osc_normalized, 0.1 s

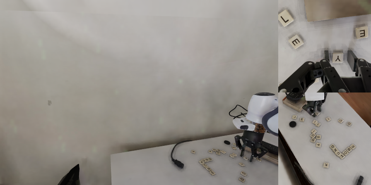R 441 -203 12, 0 0 -100, -99 -17 0, 38. Camera 113 523 545, 89 -34 -30, -36 -93 0

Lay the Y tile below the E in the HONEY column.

[0.000, 0.000, 0.000, 0.000, 0.000, 0.000, 0.13]
